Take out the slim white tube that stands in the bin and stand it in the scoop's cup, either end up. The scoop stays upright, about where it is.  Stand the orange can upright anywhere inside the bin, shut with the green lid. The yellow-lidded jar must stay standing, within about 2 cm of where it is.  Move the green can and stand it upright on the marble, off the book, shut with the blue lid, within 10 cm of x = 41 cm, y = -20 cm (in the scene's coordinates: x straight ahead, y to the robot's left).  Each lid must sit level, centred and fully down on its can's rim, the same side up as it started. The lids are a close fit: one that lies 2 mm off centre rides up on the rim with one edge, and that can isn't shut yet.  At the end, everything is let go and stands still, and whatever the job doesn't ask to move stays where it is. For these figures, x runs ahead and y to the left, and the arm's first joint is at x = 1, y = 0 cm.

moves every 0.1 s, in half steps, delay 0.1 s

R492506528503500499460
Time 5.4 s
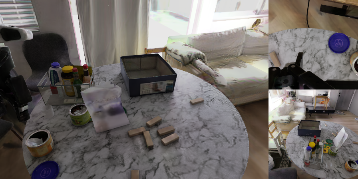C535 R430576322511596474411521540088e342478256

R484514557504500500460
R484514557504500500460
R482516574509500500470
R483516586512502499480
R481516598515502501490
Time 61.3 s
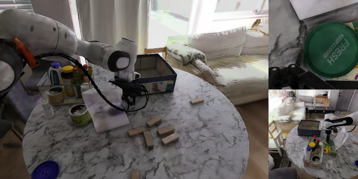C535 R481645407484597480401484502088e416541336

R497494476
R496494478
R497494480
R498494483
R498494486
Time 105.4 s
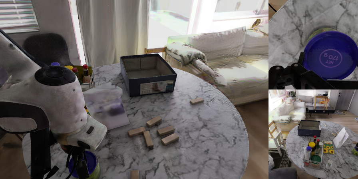C535 R460630327496600508461492592082e387481297

R509500505
R511500506
R509500505
R507500504
hold
hold
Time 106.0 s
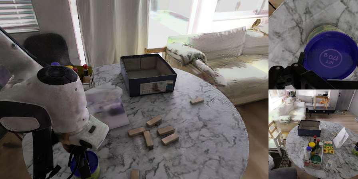C535 R461630328497600508460492591082e388481298

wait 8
R495498504
R494498508
R493496510
R492496511
R493496510
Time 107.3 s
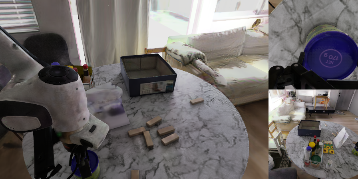C535 R461631328497600507460492591082e388481298

R495496506
R495496504
R495496504
R495496504500502500514
R497496505500500500506
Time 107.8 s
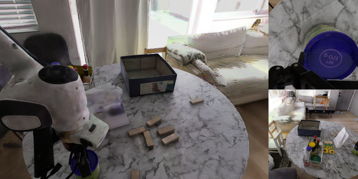C535 R461631329496600507460492591082e388481298

R498496504500500500506
R499496502
R498496499
hold
hold
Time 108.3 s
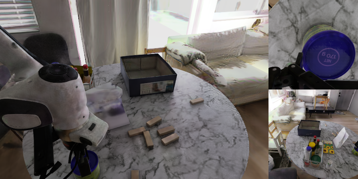C535 R460630330496600508461491592088e388481298

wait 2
R500500496
R500500496
R498502499
R497502501
R495504504
R495504504
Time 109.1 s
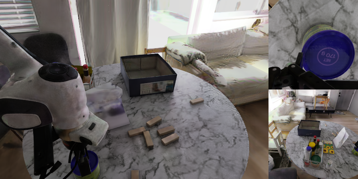C535 R460630330496600508460491591088e387481298

R496504503
R497504501
R500492496
R502480492
R503462490
